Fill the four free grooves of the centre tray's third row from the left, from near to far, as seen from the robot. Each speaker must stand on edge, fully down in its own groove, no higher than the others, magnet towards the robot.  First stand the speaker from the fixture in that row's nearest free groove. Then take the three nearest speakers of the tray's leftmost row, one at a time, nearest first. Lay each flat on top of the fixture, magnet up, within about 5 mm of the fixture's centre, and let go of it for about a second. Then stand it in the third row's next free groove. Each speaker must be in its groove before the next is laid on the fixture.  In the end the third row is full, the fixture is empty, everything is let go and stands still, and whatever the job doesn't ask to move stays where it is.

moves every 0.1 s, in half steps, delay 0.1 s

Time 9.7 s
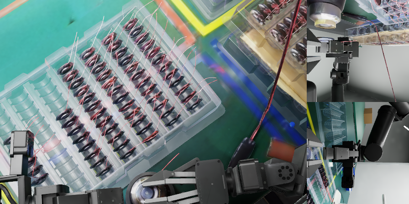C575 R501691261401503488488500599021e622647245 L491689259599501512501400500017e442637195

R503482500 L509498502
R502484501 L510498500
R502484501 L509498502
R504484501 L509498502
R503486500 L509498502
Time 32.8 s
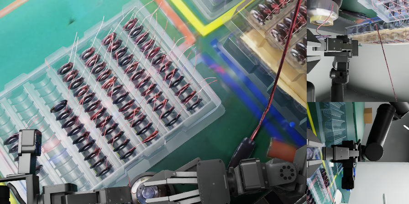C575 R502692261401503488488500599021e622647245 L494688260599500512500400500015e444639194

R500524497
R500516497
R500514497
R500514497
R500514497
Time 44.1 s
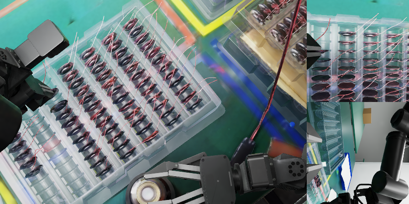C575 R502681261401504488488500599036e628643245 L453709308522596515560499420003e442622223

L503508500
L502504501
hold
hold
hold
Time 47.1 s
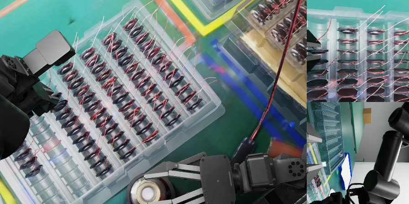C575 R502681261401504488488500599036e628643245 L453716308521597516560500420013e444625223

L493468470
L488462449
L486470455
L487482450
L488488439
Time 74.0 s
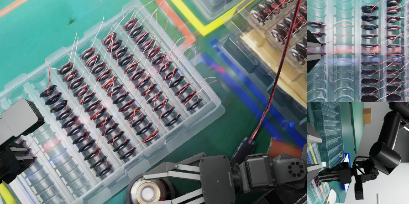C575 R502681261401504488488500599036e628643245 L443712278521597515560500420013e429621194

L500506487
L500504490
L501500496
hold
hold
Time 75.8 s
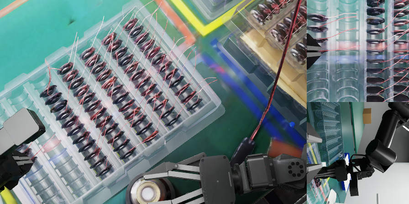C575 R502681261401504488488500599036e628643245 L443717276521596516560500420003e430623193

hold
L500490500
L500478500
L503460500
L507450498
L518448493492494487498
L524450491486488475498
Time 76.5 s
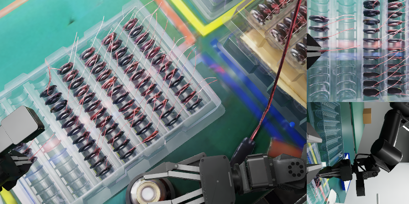C575 R502681261401504488488500599036e628643245 L445710274523596514560497420003e428620191

L525456494484486471498
L526462492483486470498
L530468490483484470498
L534470491483484470498
L538474489481486468498
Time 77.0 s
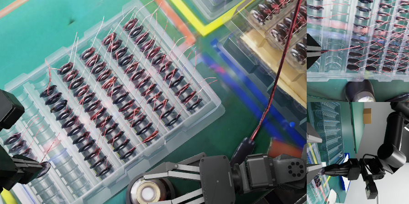C575 R502681261401504488488500599036e628643245 L453700271547588504565468431003e428619193

L540476487481486468498
L540480487481484468498
L540482487481484468498
L542484487481486468498
L542484487481486468498
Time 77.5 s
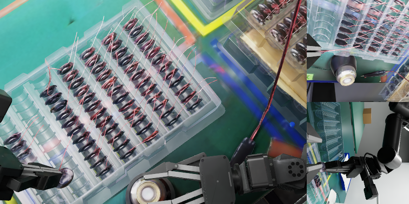C575 R502681261401504488488500599036e628643245 L464695267571571497559439447003e429622195

L544486488481484468498e519528502
L544488488481484468498e520530500
L548488486481486466498
L545490486481486466498
L546490489481484466498
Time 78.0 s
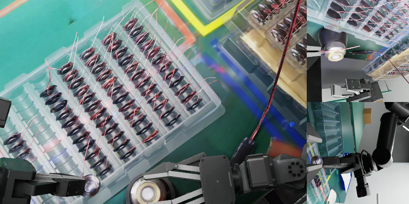C575 R502681261401504488488500599036e628643245 L475691263588547497544416467003e433627195

L546492489480484467498
L547492490480486467498
L547492490480486467498
L548494493481484468498
L542494494483486470498
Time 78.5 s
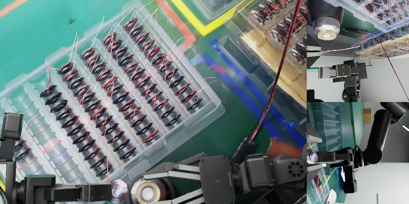C575 R502681261401504488488500599036e628643245 L487689261598520504520403487003e439634195

L528498496488492479498
L523498500492494487498
L522496501494494491498
L522498501496496492498
L517496500498498493498
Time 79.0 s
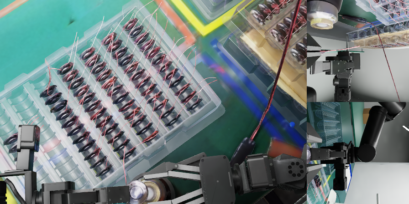C575 R502681261401504488488500599036e628643245 L494689260599506510506400497003e443638194

L516496502498498493498
L513498502496498495498
L514498501496496495498
L512496501496496495498
L507498500
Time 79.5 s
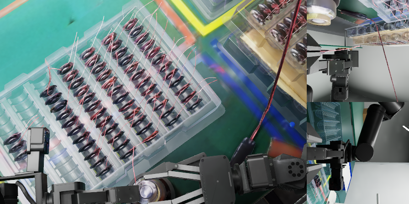C575 R502681261401504488488500599036e628643245 L498689260599501512501400500003e445640194

L503498502
hold
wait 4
R500506500
R500512500
R498514499
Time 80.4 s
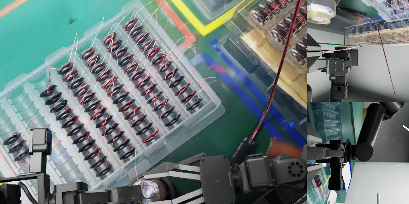C575 R502682261401504488488500599036e628643245 L499688260599500512500400500003e446640194

R497512498
R498508499
R498508499
R500508497
R500506497
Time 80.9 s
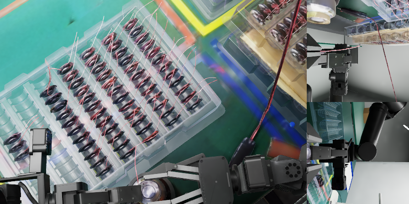C575 R502684261401504489489500599036e627644245 L499688260599500512500400500003e446640194

hold
R500500500502500501463
R500500500502500501463
R499500502500498500475
R499502502500498500479
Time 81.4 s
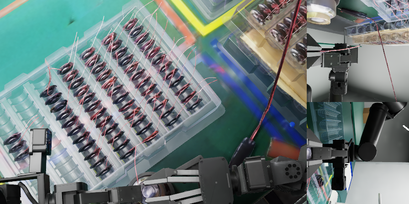C575 R502685261401503488488500599021e626645245 L499688260599501512500400501003e446640194

R500502500500500500479
R502502501500500500479
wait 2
L500498500500502500514
L500498500500502500514
L500498500501500498511
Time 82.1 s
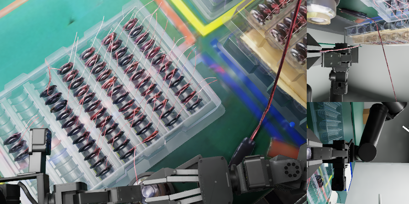C575 R502685261401503488488500599021e626645245 L499688261599500512500400500008e445640194

hold
hold
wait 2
L484502498
L470502497
R500508497 L472502497
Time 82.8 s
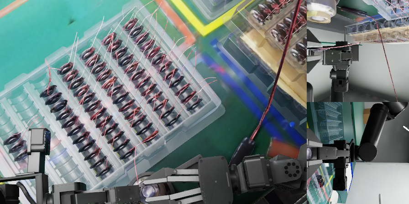C575 R502685261401504488488500599021e626645246 L497688260599499512499400500015e445640194

R500518497 L483502500
R498534496 L493502500
R498538496
R498528496
R498522496
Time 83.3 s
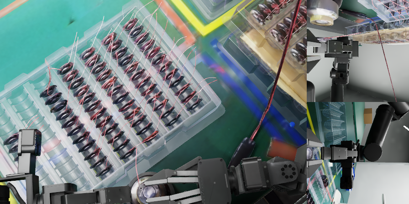C575 R502691261401504488488500599021e623647246 L494688260599500512500400500015e444639195

R498520496
R498522496
R498516496
R498514496
R498514496
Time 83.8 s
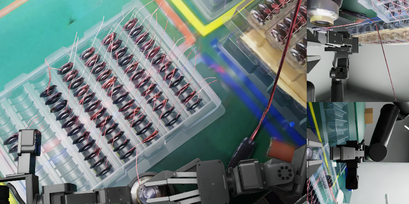C575 R502696261401504488488500599021e620649246 L494688260599500512500400500015e444639195

R498512496
R498510496 Le492492501
R498508496 Le492492501
R498506496
R498504496
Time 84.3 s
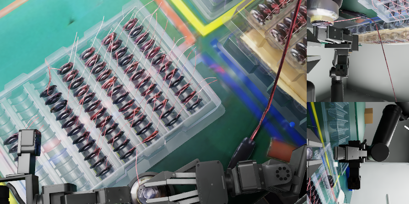C575 R502698261401503488488500599021e618649246 L494688260599500512500400500015e443638195

R500502497500500500525
R500502497500500500525
R500502497500500500521
R498500499500500500506
hold
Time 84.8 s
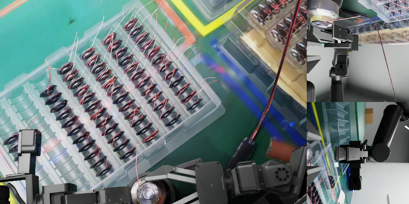C575 R502698261401503488488500599044e618650246 L494688260599500512500400500015e443638195

hold
hold
hold
R500498500
R499496502
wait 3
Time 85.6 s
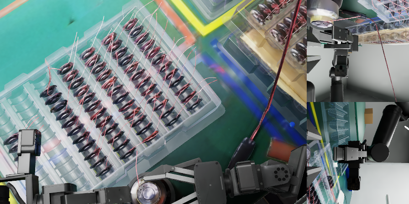C575 R501698261401503488488500599045e618650246 L494688260599500512500400500015e443638195

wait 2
R502502501500500500488
R502502501500500500488
R502504501500500500491
R500504500
hold
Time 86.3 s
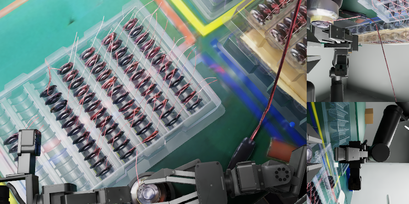C575 R502698261401504488488500599033e618650246 L494688260599500512500400500015e443638195

hold
R497500500500500500467
R497500500500500500467
R498502499500500500478
R500502500500500500479
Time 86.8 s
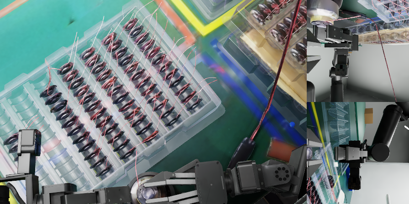C575 R502698261401503488488500599021e618650246 L494688260599500512500400500015e443638195

R500502500500500500479
R500502500500500500479
R498490499
R498480499
R500462500
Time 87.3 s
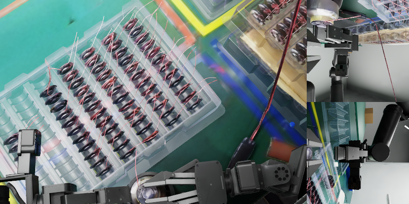C575 R501698261401504488488500599021e618649246 L494688260599500512500400500015e443638195

R500454500
R503462502
R503470502
R503480502
R502482501
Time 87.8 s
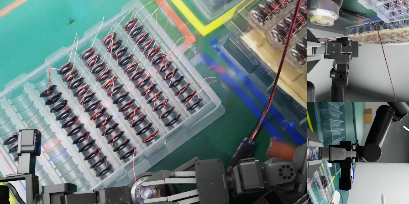C575 R501689261401503488488500599021e623647245 L494688260599500512500400500015e443638195

R502484501
R503482502
R503486502
R503484502
R503484502
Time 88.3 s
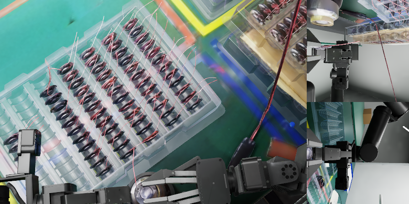C575 R501686261401503488488500599021e625646245 L494688260599500512500400500015e443638195

R503488502
R502494501
hold
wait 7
L507500500
L513500500
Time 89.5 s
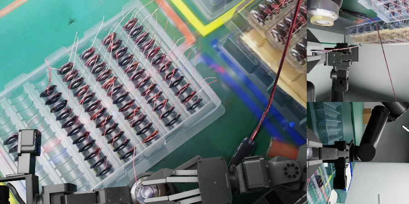C575 R501685261401503488488500599021e626645245 L494688260599500512500400500015e443638195

L517500500
L519498502
L513498502
L512498501
L512500501
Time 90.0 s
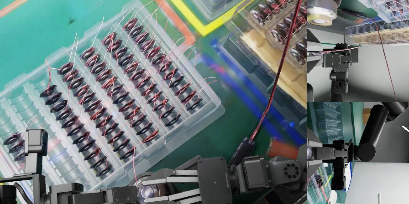C575 R501684261401503488488500599021e626645245 L497689260599500512500400500015e444639195

L510498500
L504496501
L502498501500500500485
L500498500500500500485
L500498500500500500493
